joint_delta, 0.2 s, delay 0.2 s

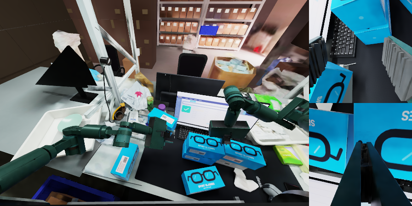R joints -44 49 43 -120 66 126 -91, 327 -383 235, -5 -23 -97, 21 95 -23, 0. L joints 33 86 -12 -95 -37 56 8, 357 -95 237, 17 -72 -67, -88 19 -43, 51. Torso joints 14. Base. Camera 56 1 810, 72 0 -70, -1 -100 0

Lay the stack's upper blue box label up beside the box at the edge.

L500500500500500500500499 B496488500
